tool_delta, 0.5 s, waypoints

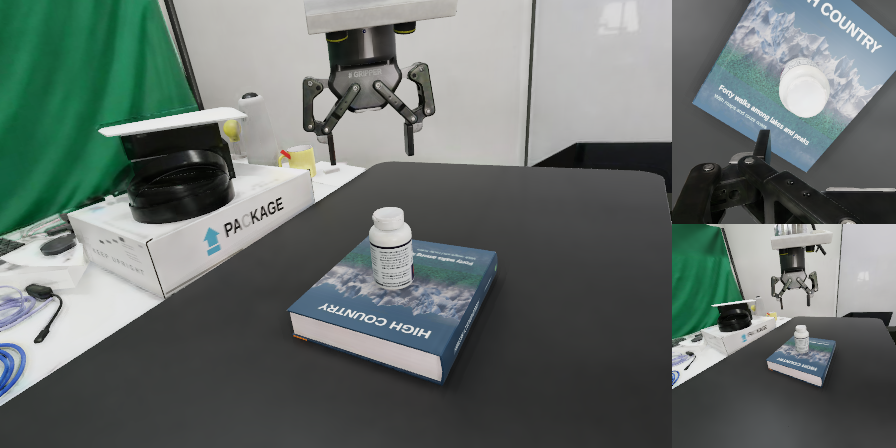R 26 139 497, -1 100 1, -100 -1 -5, 90. Camera 354, -5 40 91, 99 13 0

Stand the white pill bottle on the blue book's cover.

R509493498502502501500
